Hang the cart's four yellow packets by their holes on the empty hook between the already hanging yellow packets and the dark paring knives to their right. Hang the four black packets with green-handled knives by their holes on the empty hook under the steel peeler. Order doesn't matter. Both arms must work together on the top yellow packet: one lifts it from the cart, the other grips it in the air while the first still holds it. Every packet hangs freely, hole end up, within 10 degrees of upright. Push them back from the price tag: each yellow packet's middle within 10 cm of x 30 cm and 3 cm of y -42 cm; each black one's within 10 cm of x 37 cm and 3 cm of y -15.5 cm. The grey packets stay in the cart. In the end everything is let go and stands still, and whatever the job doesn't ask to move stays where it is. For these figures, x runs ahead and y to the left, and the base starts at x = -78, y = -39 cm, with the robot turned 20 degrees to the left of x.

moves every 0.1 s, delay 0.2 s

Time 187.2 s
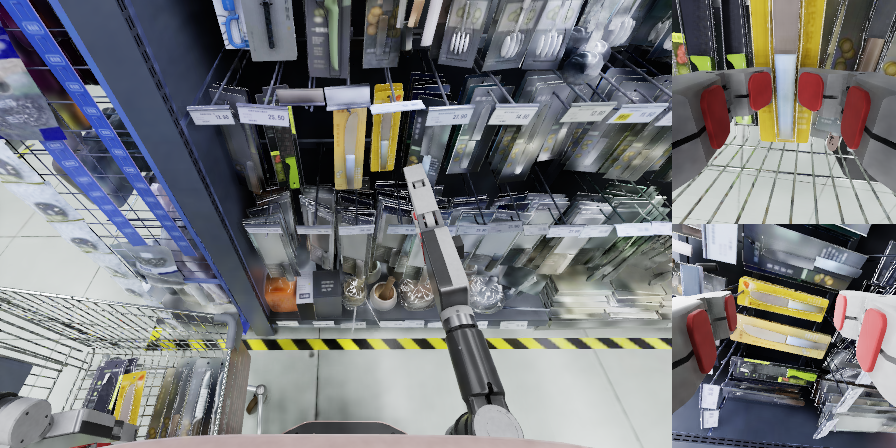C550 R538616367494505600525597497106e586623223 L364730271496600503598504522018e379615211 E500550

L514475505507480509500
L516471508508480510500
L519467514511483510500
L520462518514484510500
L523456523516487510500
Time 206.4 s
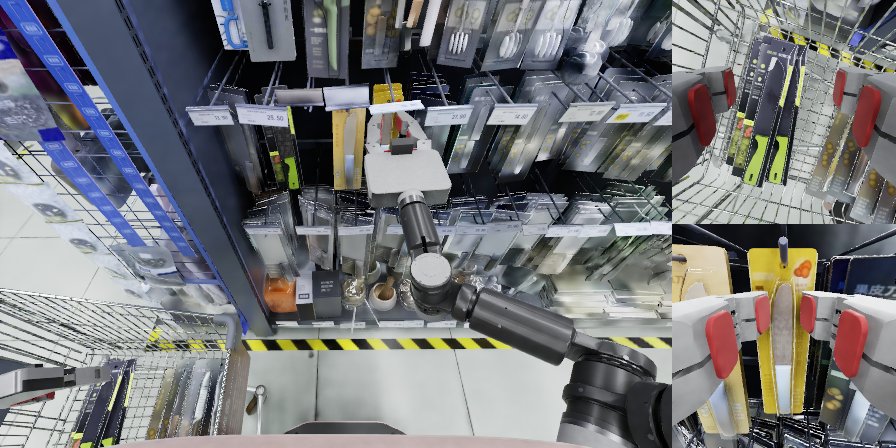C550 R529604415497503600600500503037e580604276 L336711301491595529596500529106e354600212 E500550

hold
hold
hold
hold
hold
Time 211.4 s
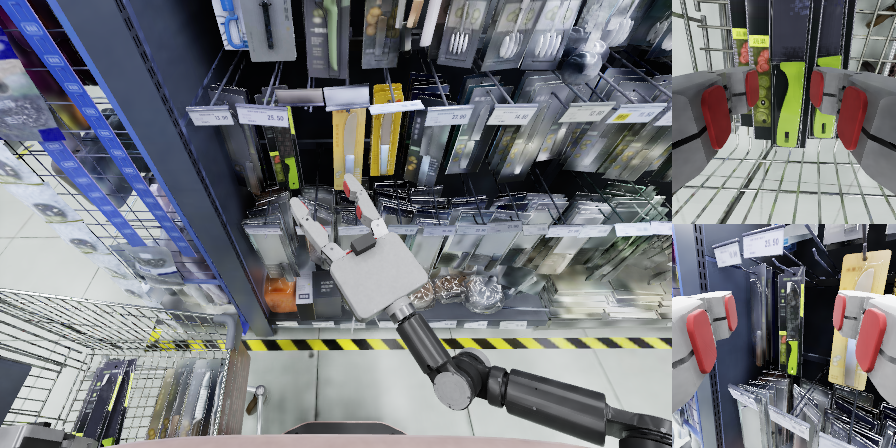C550 R491617368451481585587499550106e594619258 L331743268501600500600499507060e349600227 E500550

L500502500500500499500
L500502500
L500503500
L500503500
L501502499
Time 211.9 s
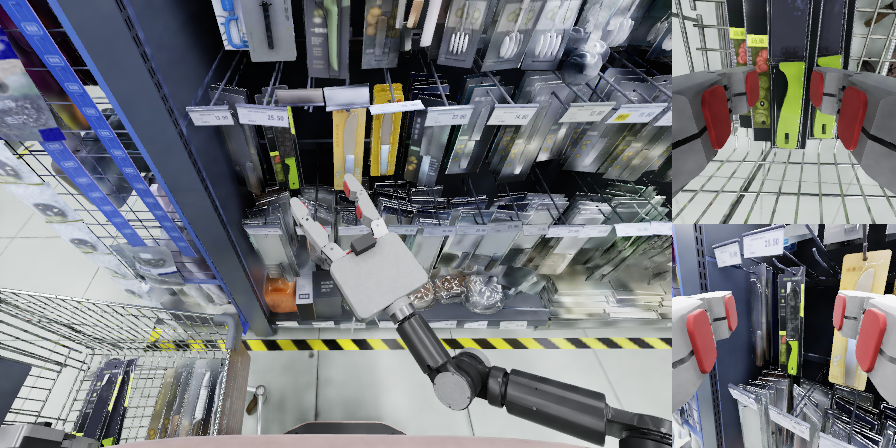C550 R491617368451481585587499550106e594619258 L331744268503600500600497506060e350600229 E500550

hold
L500502500
L500503500
L501502500
L501502500500500499496
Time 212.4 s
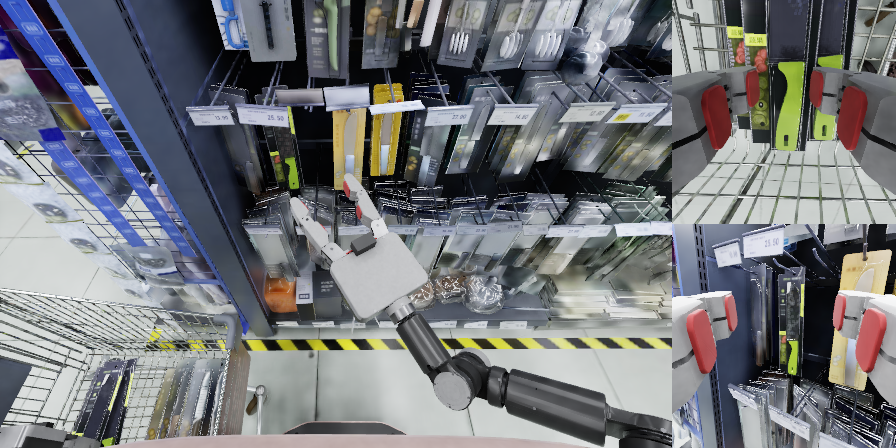C550 R491617368451481585587499550106e594619258 L332745268503600500600497506057e350601230 E500550

L501503500
L500502500500500500509
L501502500
L501502499
L501502499
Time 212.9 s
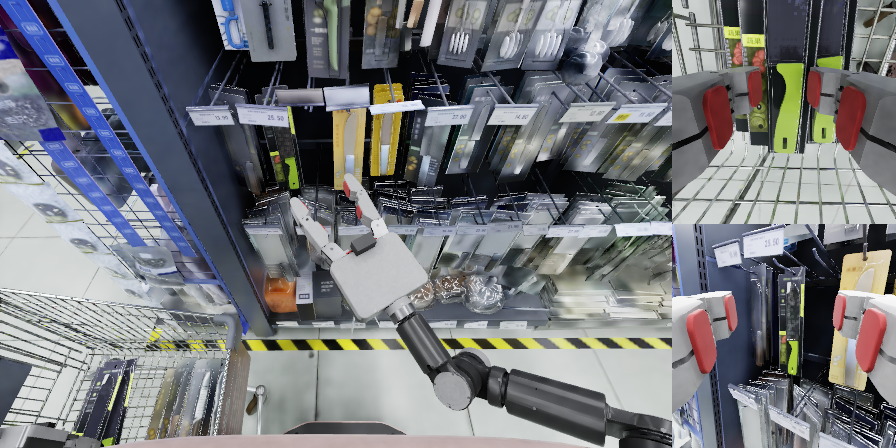C550 R491617368451481585587499550106e594619258 L332746268504600500600496507053e351601231 E500550

L501502500500500500496
L502502500500500500494
L502501500
L501501500499500500496
hold
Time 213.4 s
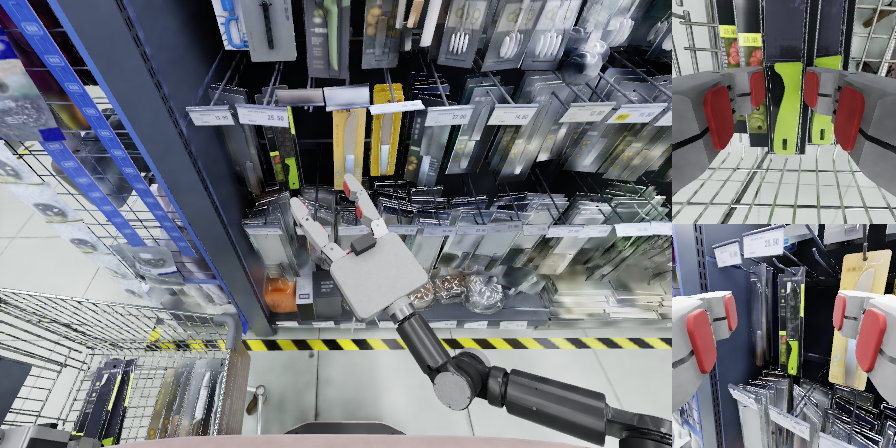C550 R491617368451481585587499550106e594619258 L333747268504600500600496507046e351602231 E500550

L500501500
L500501499500501500495
L500501500500500500493
L500501501500500500507
L500501500500501500490
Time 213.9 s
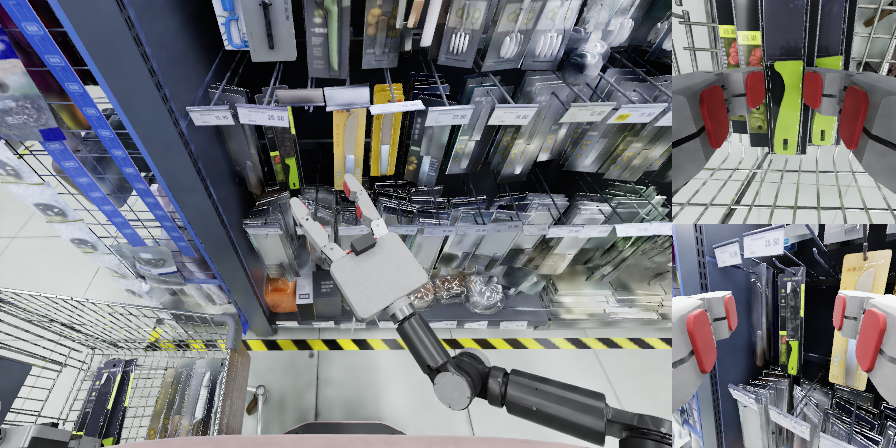C550 R491617368451481585587499550106e594619258 L333747268503600500600497507034e351602232 E500550

L500501499500500500490
hold
hold
L500499500
L500498500
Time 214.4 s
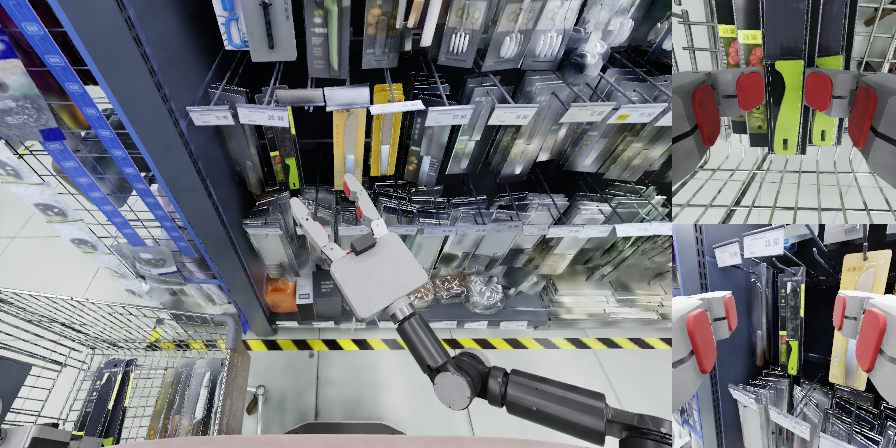C550 R491617368451481585587499550106e594619258 L333748268503600500600497506022e351602232 E500550

hold
hold
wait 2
L500498500
L500496500
L499493499
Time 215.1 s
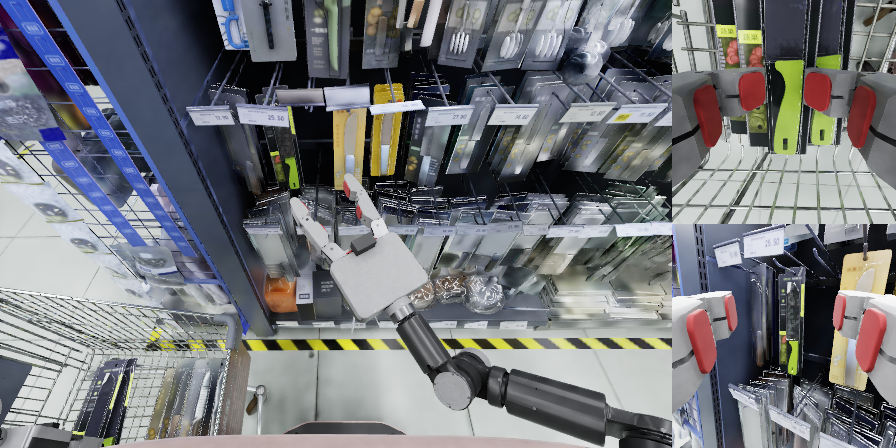C550 R491617368451481585587499550106e594619258 L334747268504600500600496506022e351602231 E500550

L499491499
L499484499
L499478499
L499476498
L498475498
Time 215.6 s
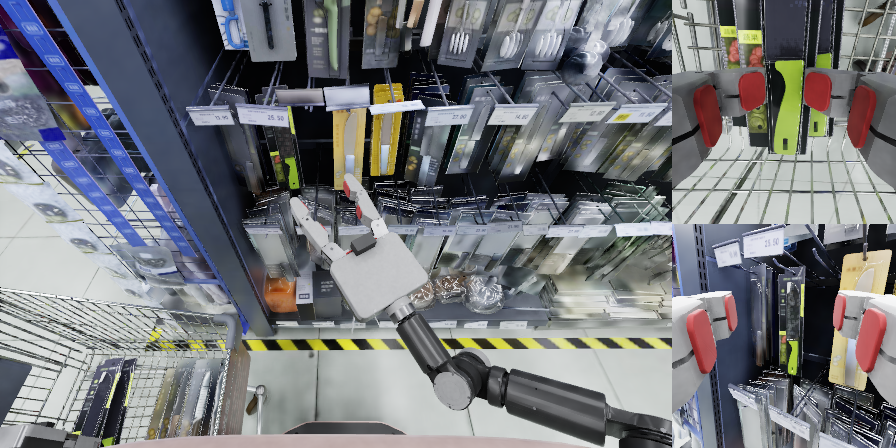C550 R491617368451481585587499550106e594619258 L334742268504600500600496506022e349599227 E500550

L499486498
L499497499
hold
hold
L504497501500497501500
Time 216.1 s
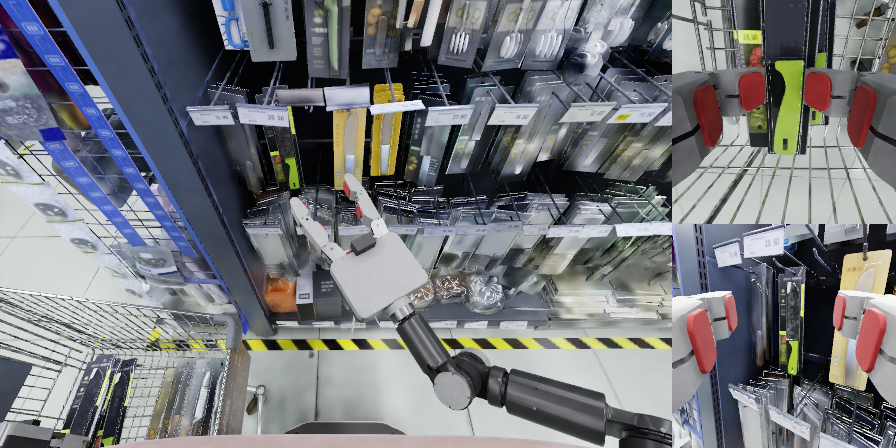C550 R491617368451481585587499550106e594619258 L333734268504600500600496506022e347595221 E500550

L507495502501494502500
L514491503503488505500
L520487505504482507500
L525486504505480507500
L525485506505479508500
L526484507505478508500
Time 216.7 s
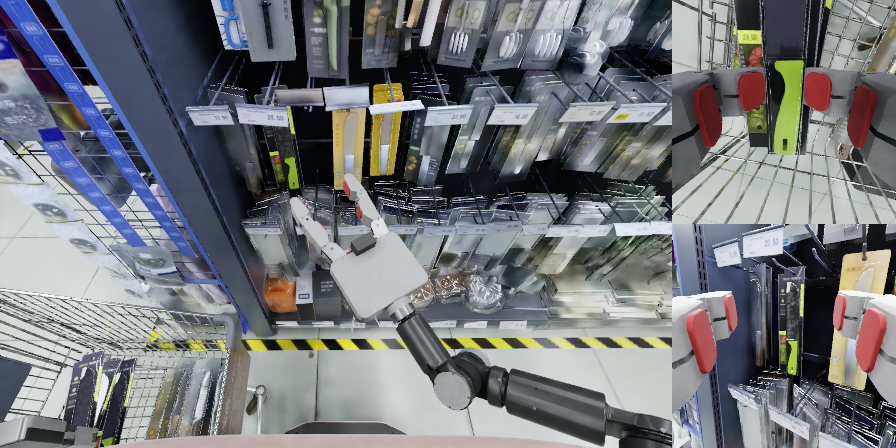C550 R491617368451481585587499550106e594619258 L341728270493600505594505533022e356600211 E500550

L527485508505479508500
L531481512507480508500
L533477516510481509500
L537470522513484510500
L540464528516487511500e574512491
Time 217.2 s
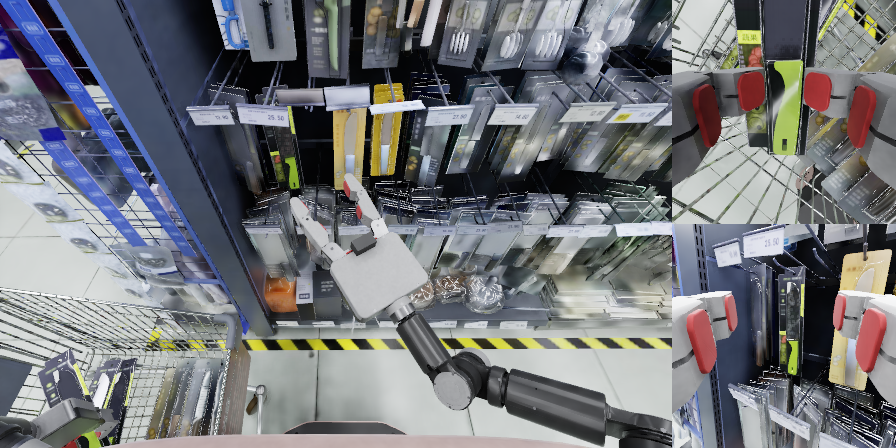C550 R490617368450481584586499551106e595619260 L354717273472595510571513570022e381612201 E500550

L543461535518494511500e567502487
L541460533518498511500
L540457534517502510500
L538457533515505509500
L536456533513508508500
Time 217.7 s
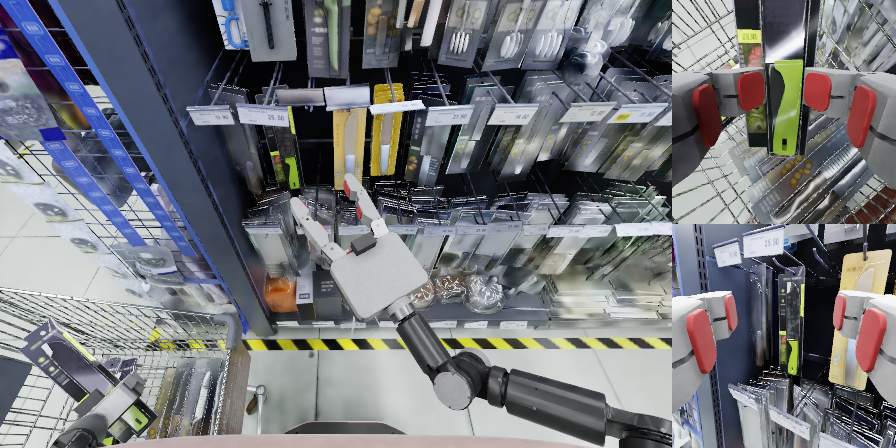C550 R490617368450481584586499551106e595619260 L375695291450579536560501580022e409615196 E500550

L536455532512511507500
L536454533511513506500
L534453532509515506500
L534453532509516505500
L533453532509515505500
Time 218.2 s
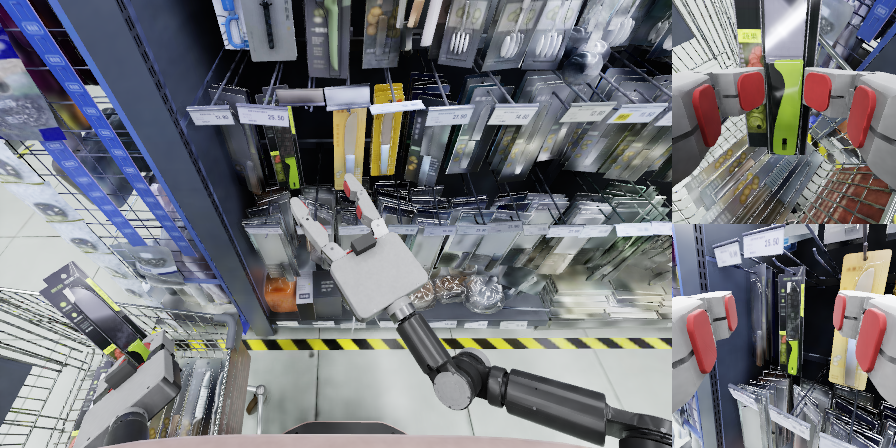C550 R490617368450481584586499551106e595619260 L394670309452561563576493565022e413614194 E500550

L536458535509515505500e503499499
L540463539509516505500e505500501
L541476540508515505500
L545485544508514505500
L546495546507513504500
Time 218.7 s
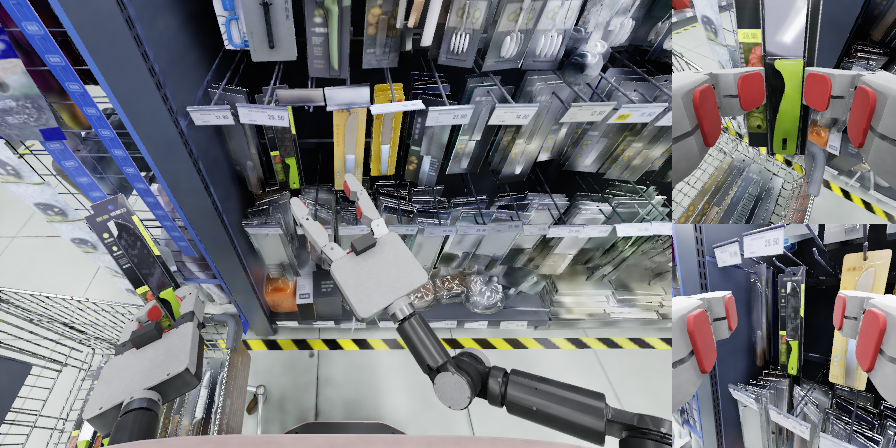C550 R490617368450481584586499551106e595619260 L412650327467546582591493540022e412615196 E500550

L546504546506512503500e506510528
L545508546506511504500e507509531
L545512546505511504500
L545512546505511503500
L546510547506511503500
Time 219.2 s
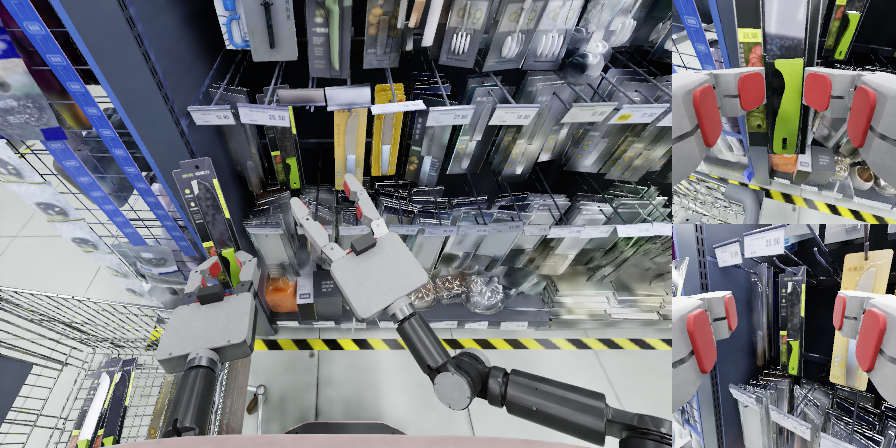C550 R490617368450481584586499551106e595619260 L441651354488533594599497513022e413621215 E500550

L538506546506508503500
L531502546506506503500
L521498538505504501500
L513495531504502501500
L507497521
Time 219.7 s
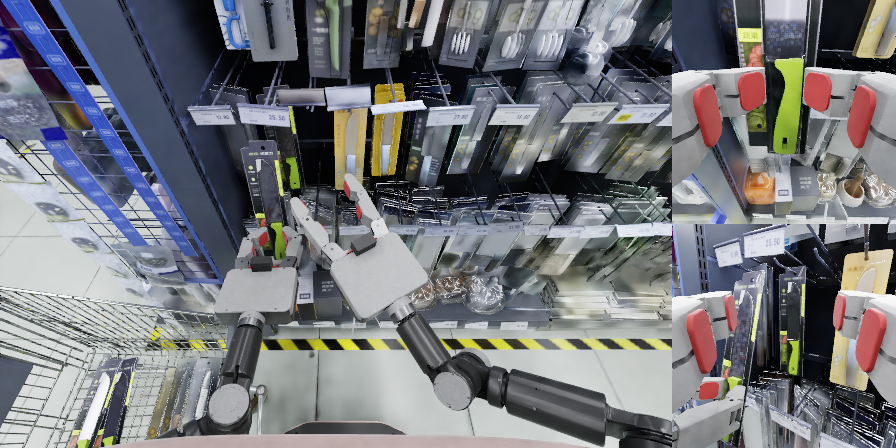C550 R490617368450481584586499551106e595619260 L460656375500524597600500500022e414623236 E500550

L504497514502500500500
L502498507e499498512
L500498502
hold
hold
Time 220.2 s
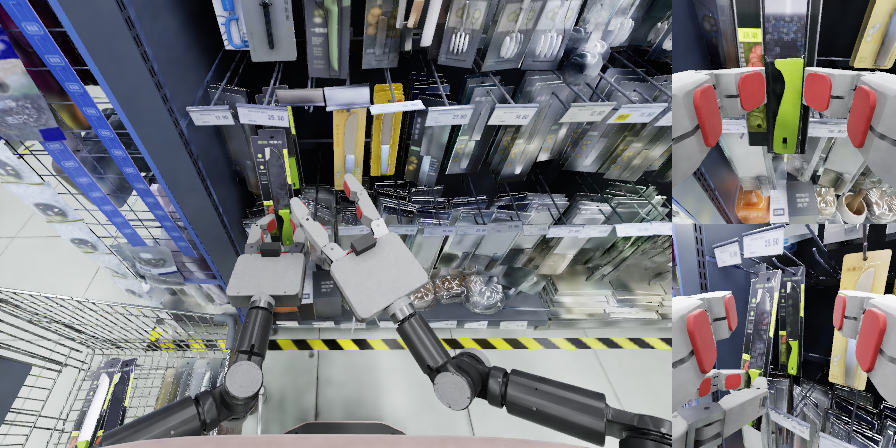C550 R490617368450481584586499551106e595619260 L462655384501521598600500499022e416621247 E500550

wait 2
L500496500
L500492500
L500484500
L500476501
L500479504
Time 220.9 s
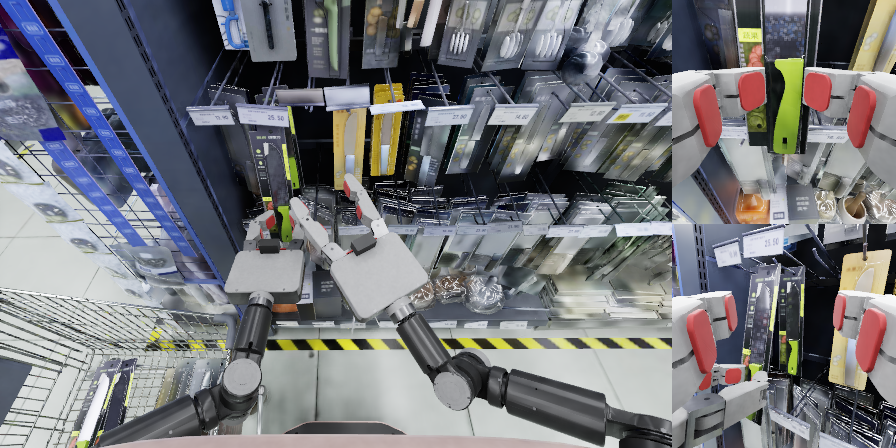C550 R490617368450481584586499551106e595619260 L462651384500520598600501499022e416621247 E500550

L501483507
L500491509
L500498510e498497515
L500500509e496497516
L501501507
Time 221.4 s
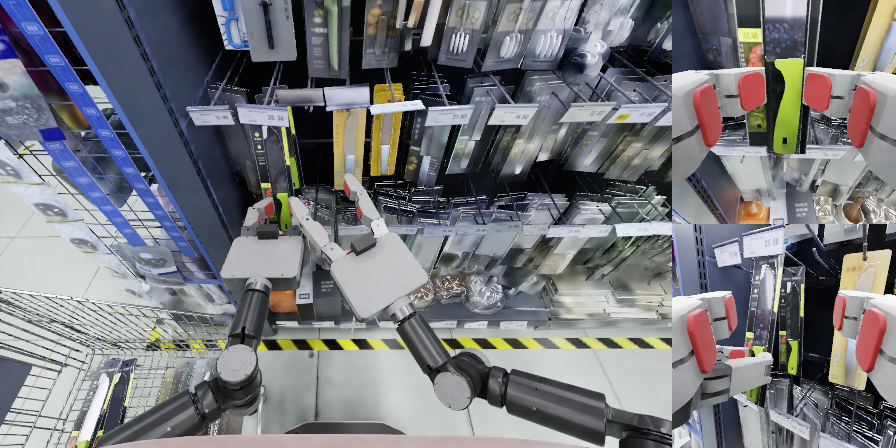C550 R490617368450481584586499551106e595619260 L462643387501520598600500499022e417621246 E500550

L500501505
L500501504
hold
hold
hold
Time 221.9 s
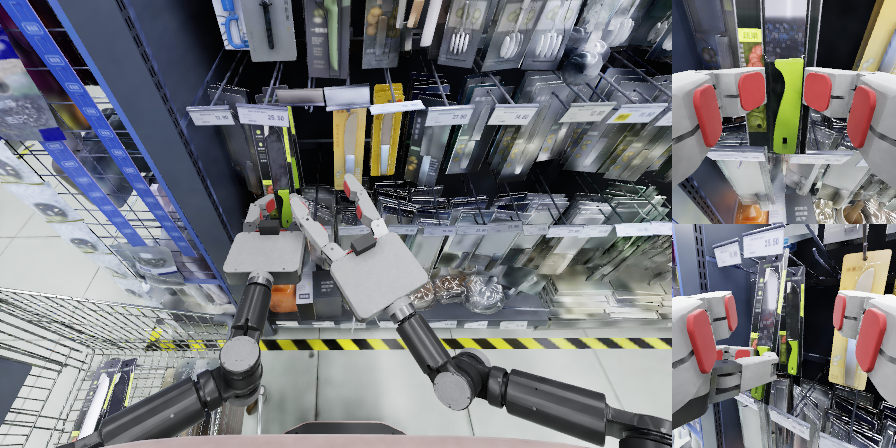C550 R490617368450481584586499551106e595619260 L463644390501520598600500499022e416620251 E500550

hold
L499500501
L499501503
L499503508
L497505512
L497503519
L498501525
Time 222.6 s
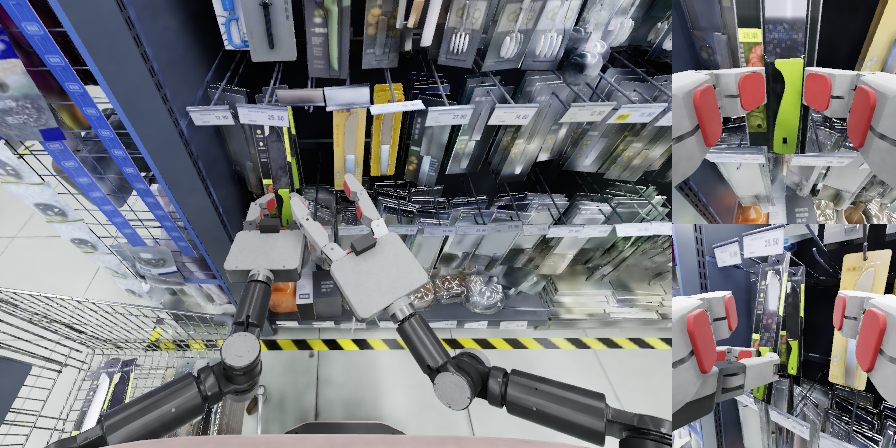C550 R490617368450481584586499551106e595619260 L462645393501521598600500499022e416619254 E500550

L499500526
L499498527
L499498526
L499499524
L499498517e502484523
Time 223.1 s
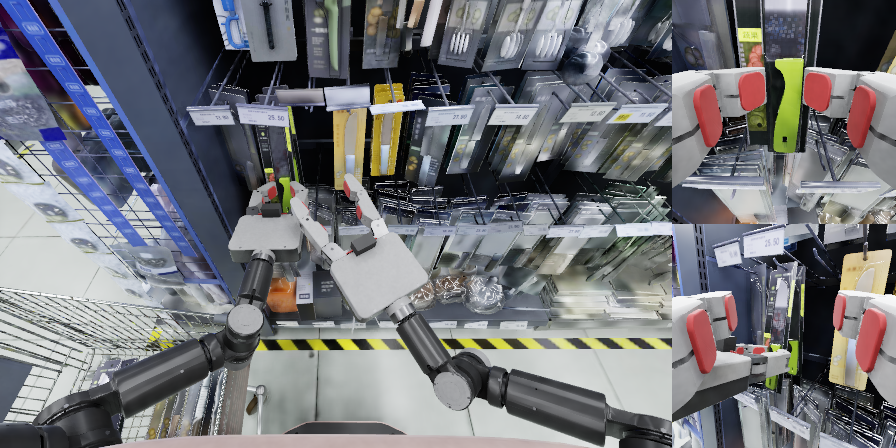C550 R490617368450481584586499551106e595619260 L461646405501521598600501499022e417614265 E500550

L499498511e501488516
L501499505
L500499502
hold
hold
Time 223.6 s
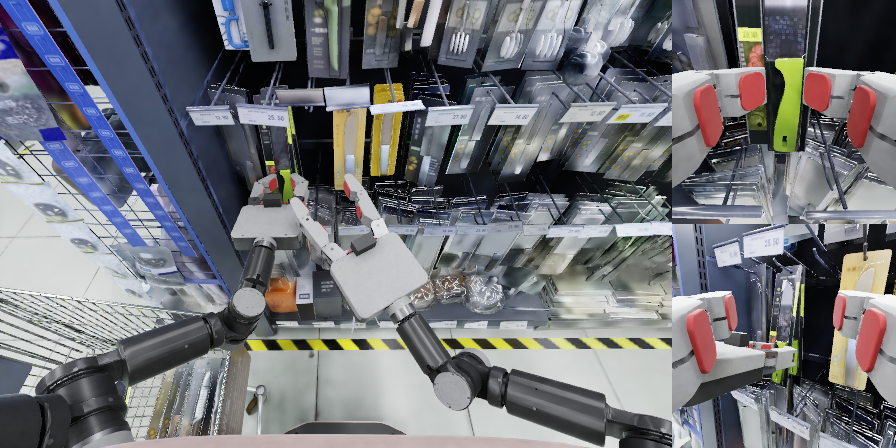C550 R490617368450481584586499551106e595619260 L461647412501521598600501499022e418608273 E500550

hold
hold
L500499499499499500537
L500499498499499500537
L500500497500500500509
L500500495
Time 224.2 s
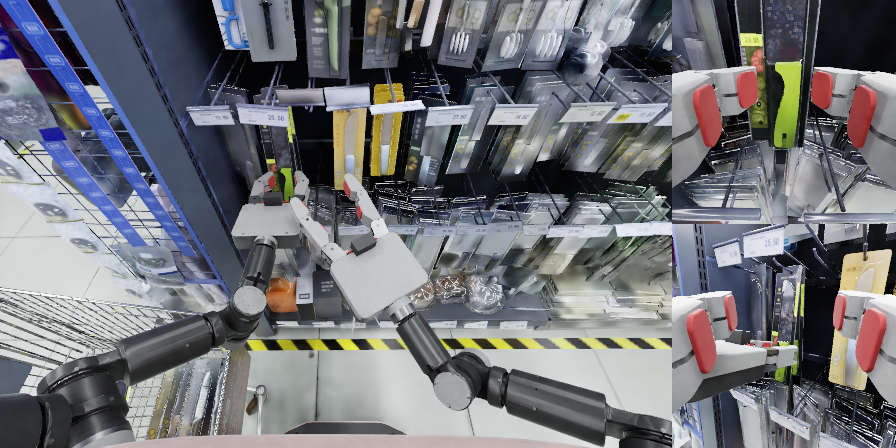C550 R490617368450481584586499551106e595619260 L462645412501520598600500499059e417609271 E500550

L496500479
L493500464500500500505
L488504447499499499500
L484505437
L475508435495496500500e484520443
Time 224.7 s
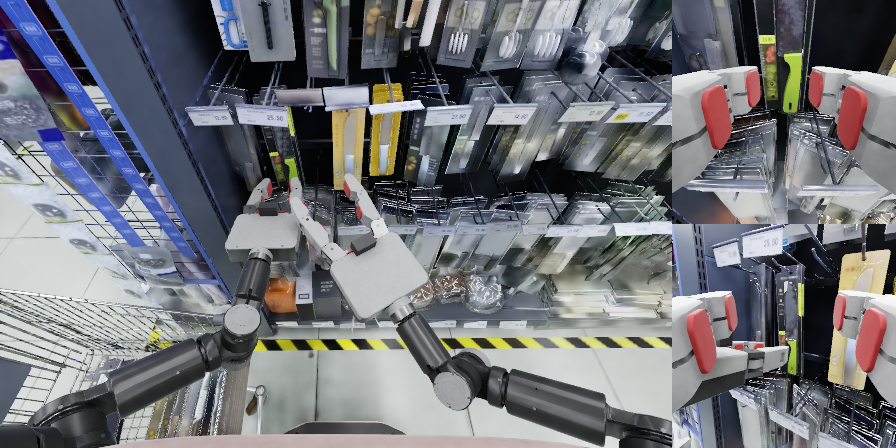C550 R491617368451481585587499550106e594619258 L461644401502520598600500498058e414616261 E500550

L467511435491494500500
L461505439491492498540
L457509440489490498540
L456507442488490498526e512496443
L457509441488491499515e515491443
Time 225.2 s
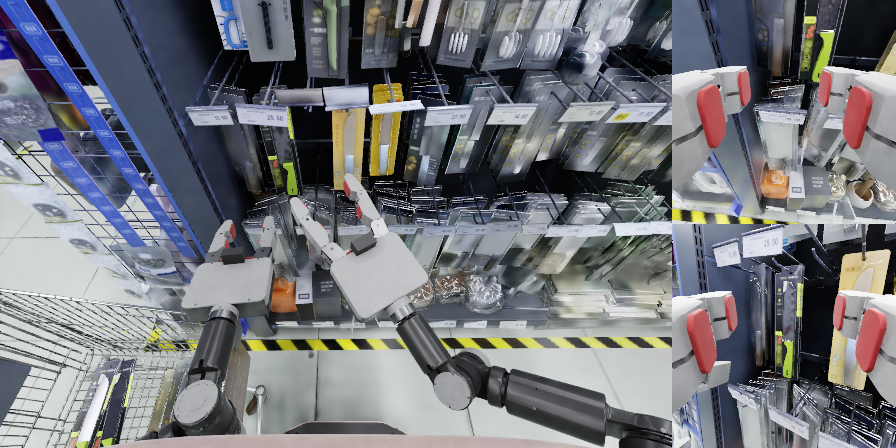C550 R491617368451481585587499550106e594619258 L444646368491531595600500509087e408624232 E500550

L455512440488489498505
L455515440488489498500
L457520444488488498500
L456525447488487498500e516480463
L457533450489486498500e516481469
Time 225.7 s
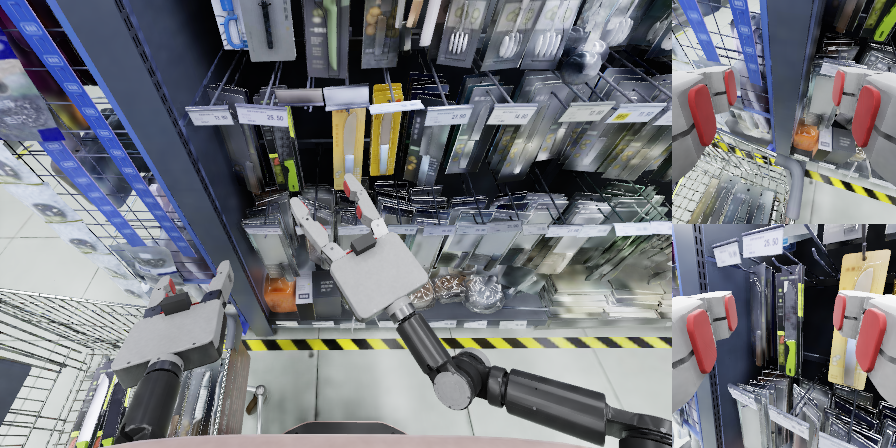C550 R491617368451481585587499550106e594619258 L416653333472552581595502531106e413619205 E500550

L457542451488484498500
L458546456488484498500
L459549460489484497500
L455548466488489496500
L450546471487493495500
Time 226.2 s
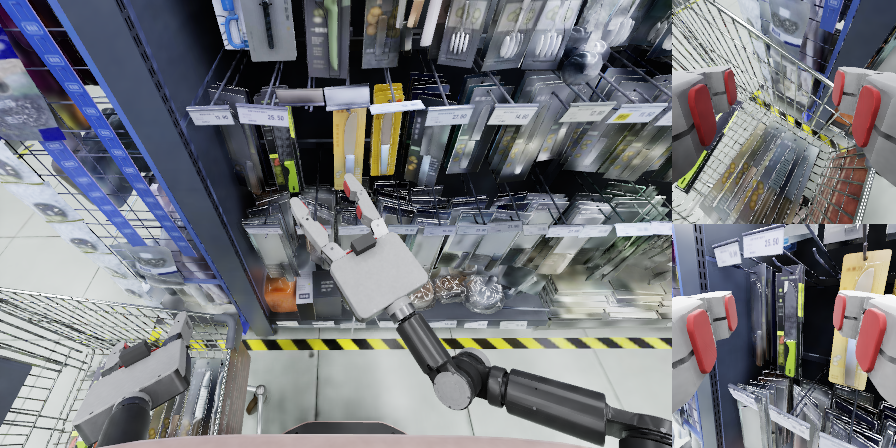C550 R490617368450481584586499551106e595619260 L396672311456567560584506554106e417613195 E500550

L443543478487499494500e460509506
L440539486488505492500e440509509
L434533495488510490500
L433531499487514489500
L429528502488516489500e395470524
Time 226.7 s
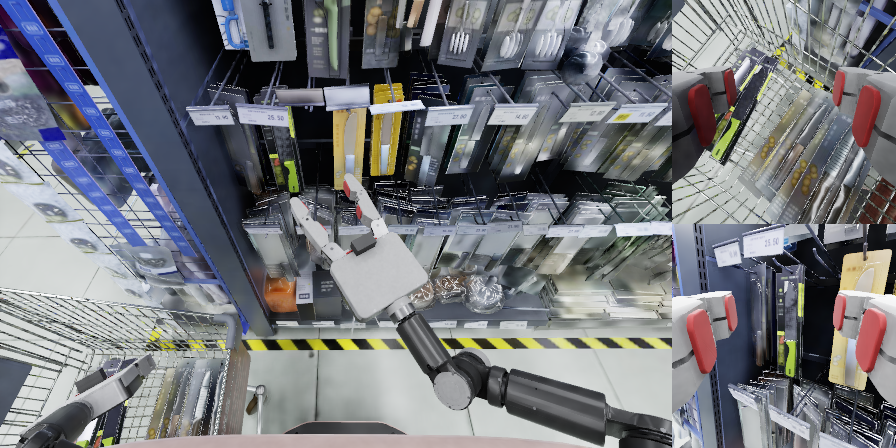C550 R491617368451481585587499550106e594619258 L366699299467586539585508552106e394613200 E500550

L427527503488517488500e398456533
L441520503490513489500e423460533
L453511505493508492500e447468531
L473500507498503497500e476483517
L494499502
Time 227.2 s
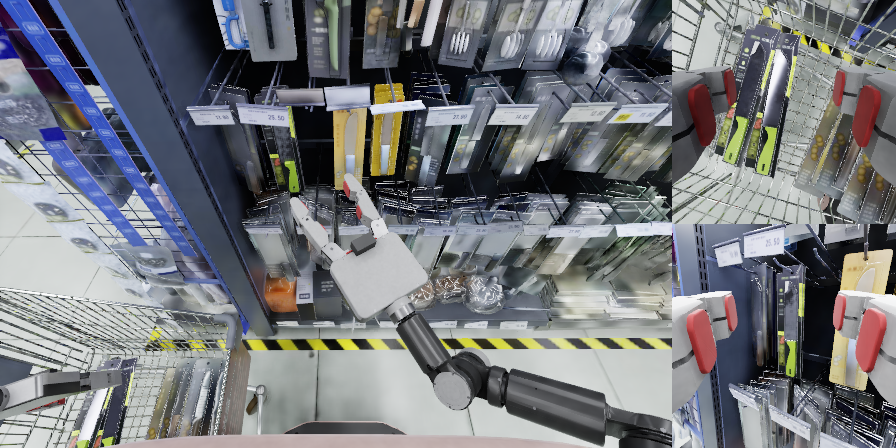C550 R491617368451481585587499550106e594619258 L337712300490596527595502530106e359603210 E500550

hold
L502500500
L502500500
L502500499
hold
hold
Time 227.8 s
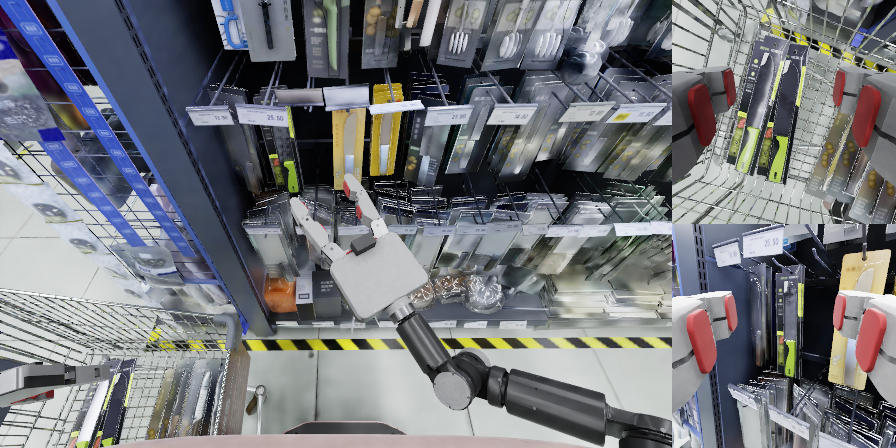C550 R491617368451481585587499550106e594619258 L336711301490596528596501530106e353600214 E500550

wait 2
L499504496499501500460
L497508491498502499460
L493516480496505497492
L489523471494507497500
L486527466492507497512
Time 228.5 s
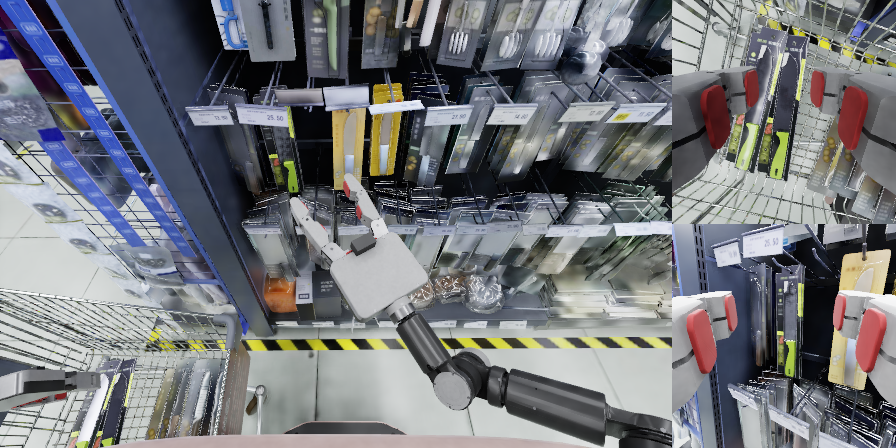C550 R491617368451481585587499550106e594619258 L336714298494596525597500526054e352599214 E500550

L486529464492507496500
L485529463492507496500
L485529464492508496505
L488532468492507496500
L489535472493505497500
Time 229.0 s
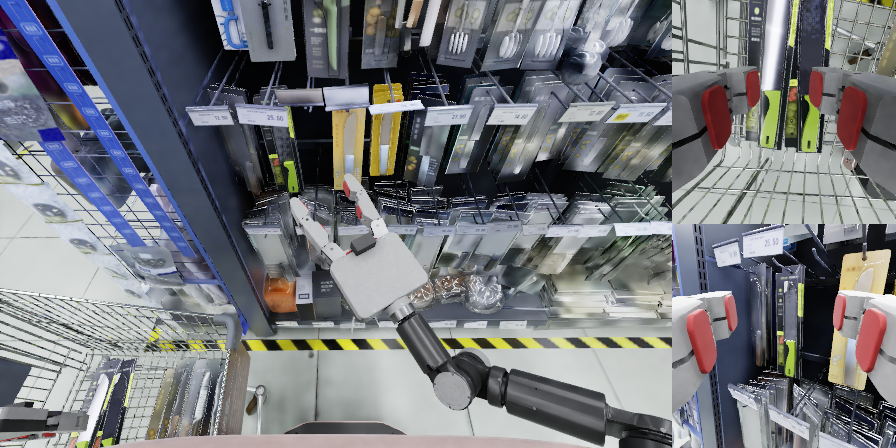C550 R491617368451481585587499550106e594619258 L328732276504599510599495510061e347595223 E500550

L494531484496503498500
L499525498
L502517501500499500505
L503511503
L501505502
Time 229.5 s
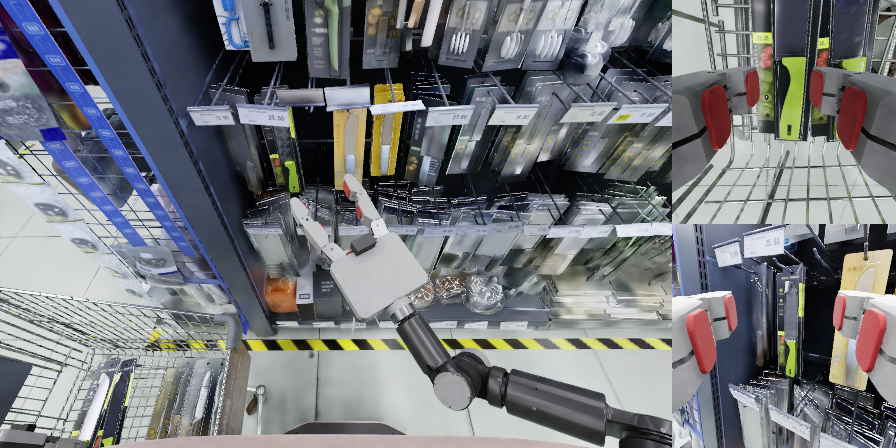C550 R490617368450481584586499551106e595619260 L324746267507600503600493506061e351600238 E500550

L500500503
hold
hold
hold
hold
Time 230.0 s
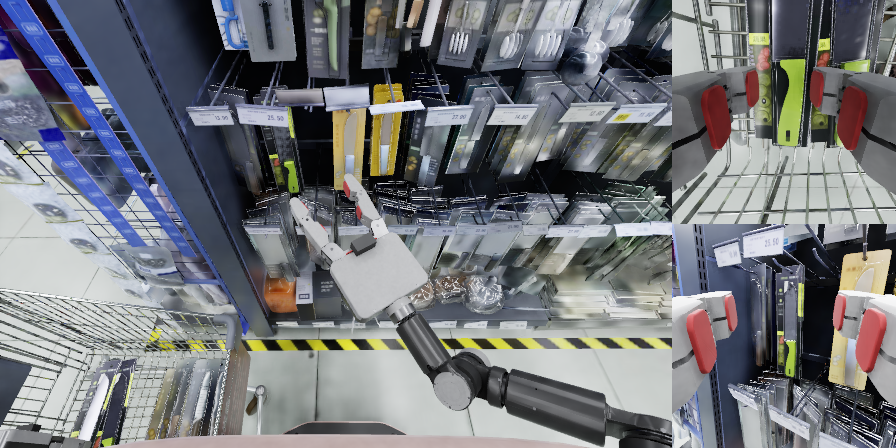C550 R491617368451481585587499550106e594619258 L324747269507600503600493504061e352601244 E500550

hold
hold
hold
hold
hold
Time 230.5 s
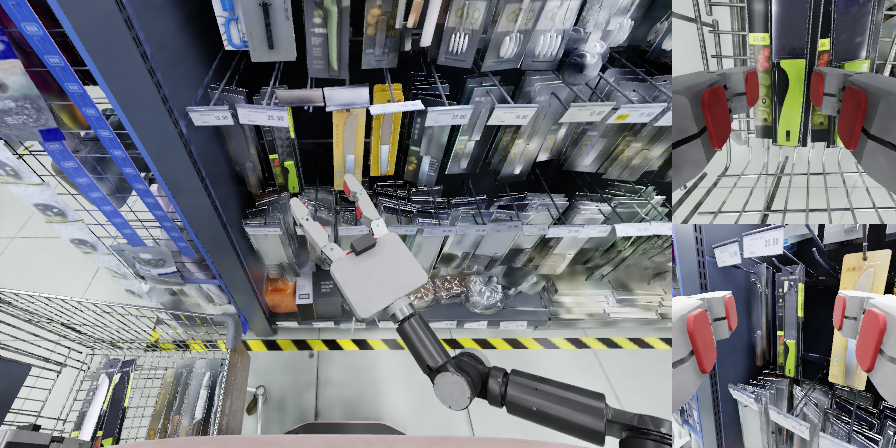C550 R491617368451481585587499550106e594619258 L324747269507600503600493504061e352601244 E500550

hold
hold
hold
hold
hold
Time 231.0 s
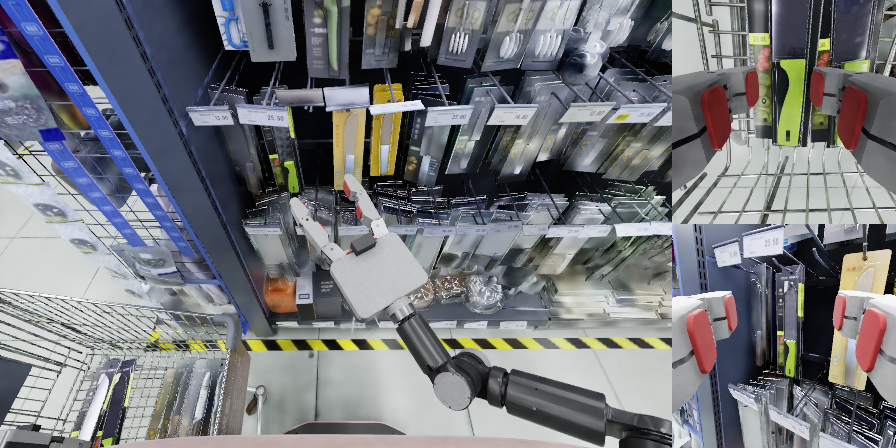C550 R491617368451481585587499550106e594619258 L324747269507600503600493504060e352601244 E500550

hold
hold
hold
hold
hold
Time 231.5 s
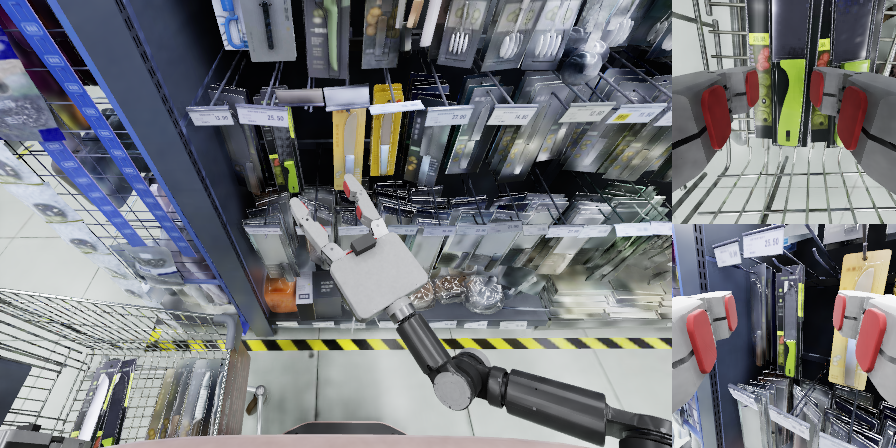C550 R491617368451481585587499550106e594619258 L324747269507600503600493504060e352601244 E500550

hold
hold
hold
hold
hold
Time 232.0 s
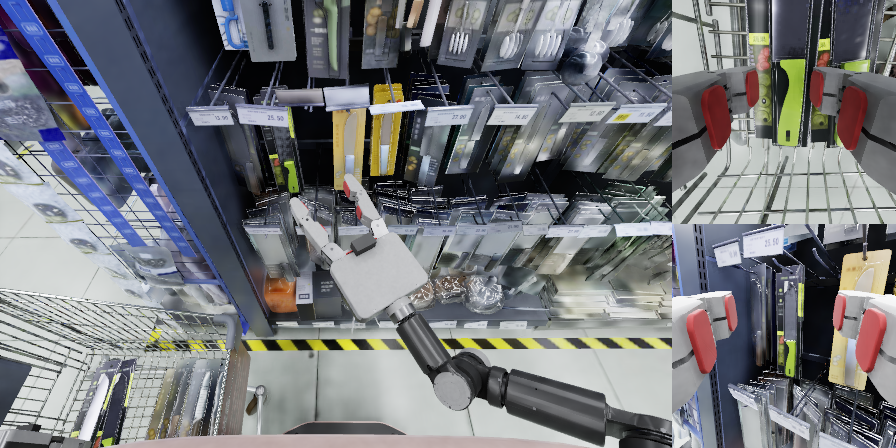C550 R491617368451481585587499550106e594619258 L324747269507600503600493504060e352601244 E500550

hold
hold
hold
hold
hold
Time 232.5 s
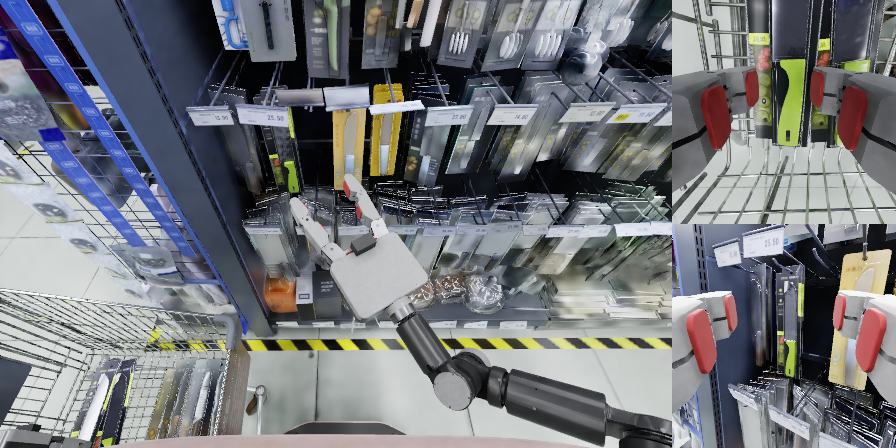C550 R491617368451481585587499550106e594619258 L324747269507600503600493504061e352601244 E500550

hold
hold
hold
hold
hold
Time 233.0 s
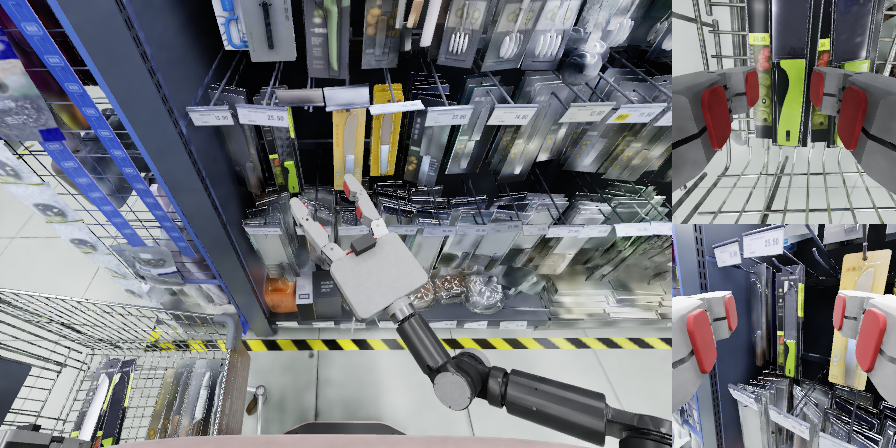C550 R491617368451481585587499550106e594619258 L324747269507600503600493504061e352601244 E500550

hold
hold
hold
hold
hold
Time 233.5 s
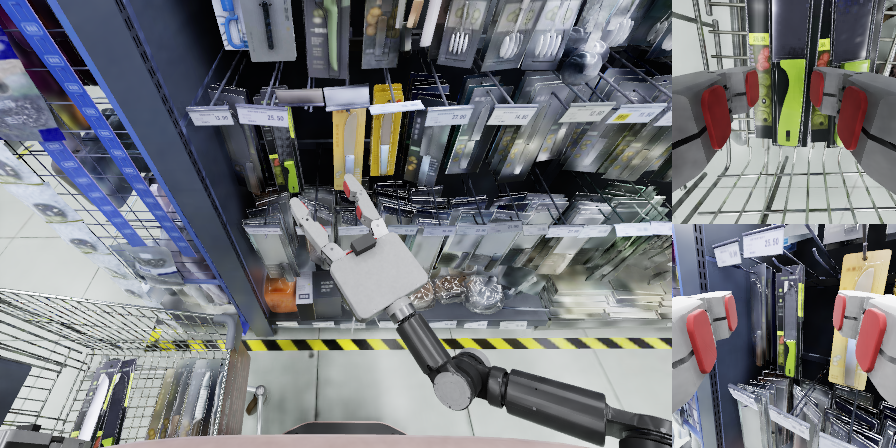C550 R491617368451481585587499550106e594619258 L324747269507600503600493504059e352601244 E500550

hold
hold
hold
hold
hold
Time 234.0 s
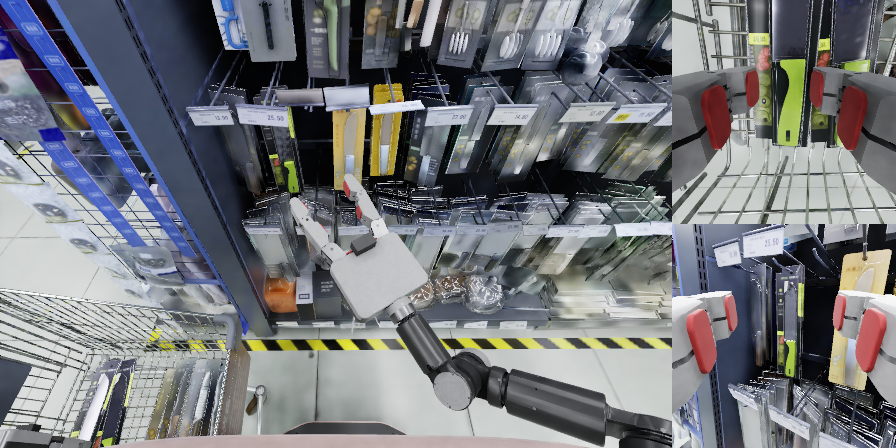C550 R491617368451481585587499550106e594619258 L324747269507600503600493504058e352601244 E500550

hold
L500501500500500499500
L501502500
L500502501500500498500
Re503513497 L502502502e497507505
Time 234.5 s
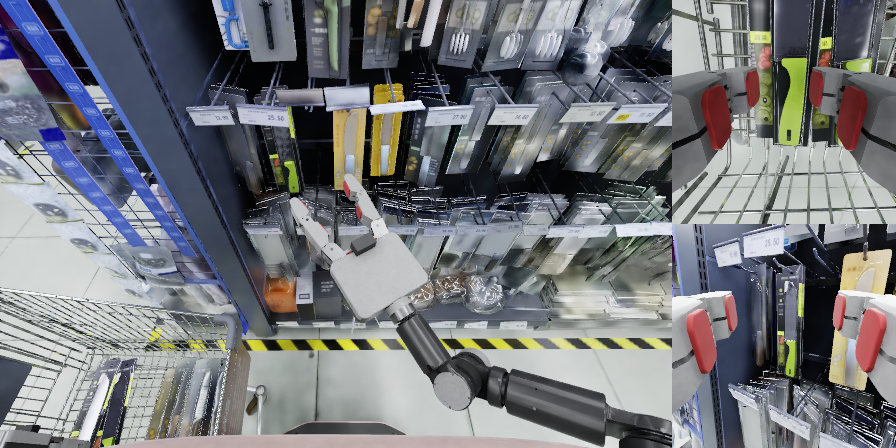C550 R491617368451481585587499550106e594619258 L324748269507600503600493505058e353601246 E500550

L501504502500500498500
L501502501
Re500499501 L500504501
R500497500e501501500 L501503501e503501508
R499497499e500501497 L501502502
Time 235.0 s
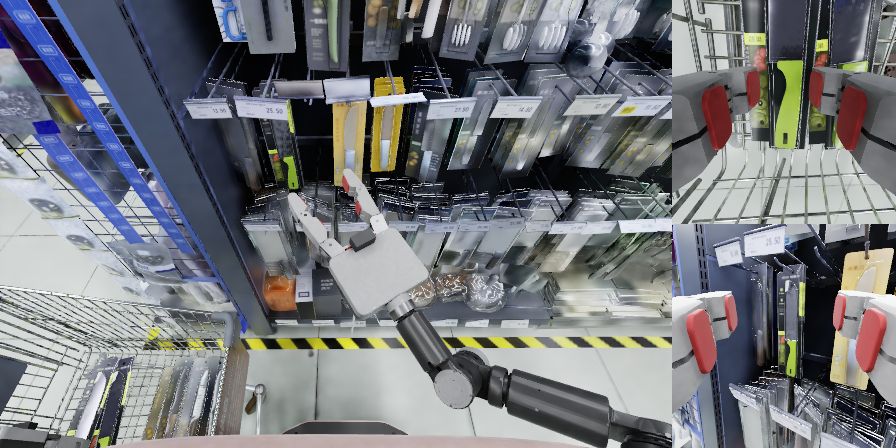C551 R491616369451482585587500550106e595620259 L324746270510599503599490505056e353601249 E500550

R501497501 L502502501
L501502500
L502503500
L502503500
L502503501
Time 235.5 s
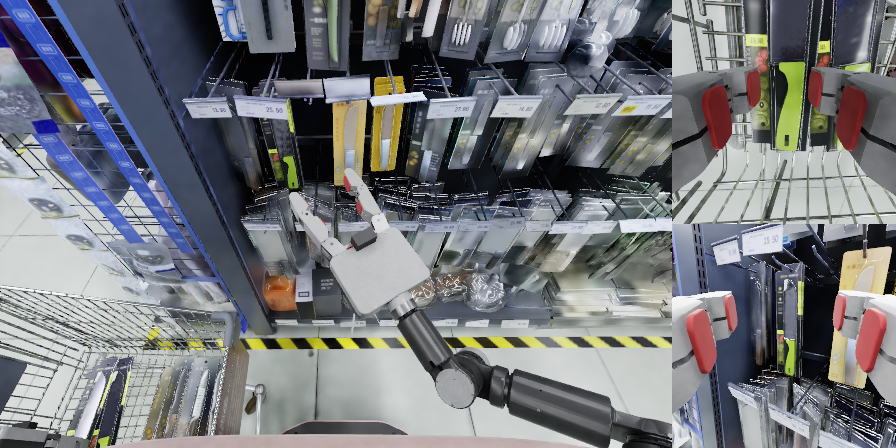C550 R490614367450482585586499550106e594620257 L324746268510599503599490505057e352601248 E500550

L502503501
L502503501500500499494
Re499501499 L503504501500500500493
Re499499499 L502502500
L502502500
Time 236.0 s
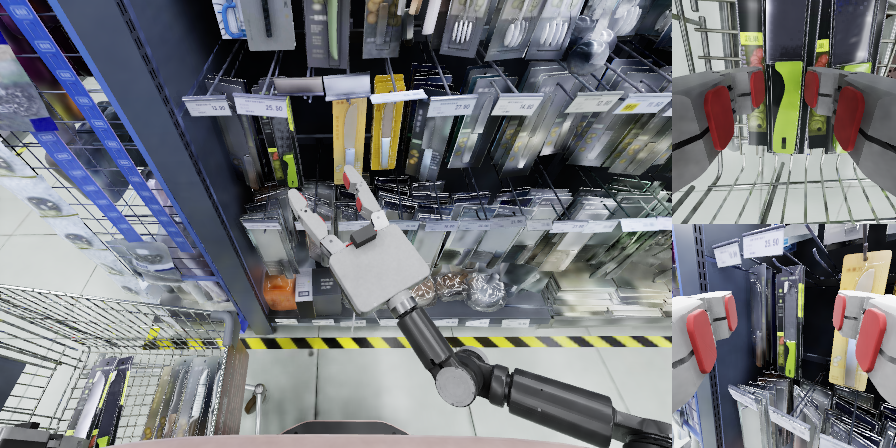C550 R489612367450481585586499550106e594620257 L325746268510599503599490506049e352601248 E500550

L503502500501501500496
L503501500501501500495
L502501500500500500496
L502501500500500500495
L501501501
